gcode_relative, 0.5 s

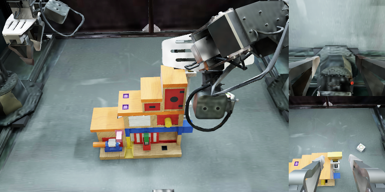R -132 -87 280, 72 2 -69, 0 -100 -2, 48. L -5 317 209, 0 0 -100, -100 0 0, 59. Camera -562 8 586, 72 3 -70, 1 -100 -3

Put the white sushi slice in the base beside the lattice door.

T1 G91 G1 X26.0 Y-54.7 Z8.3 A1.9 B5.9 C-8.5 S49.3
T2 G91 G1 X0.0 Y0.0 Z0.0 A0.0 B0.0 C0.0 S59.4
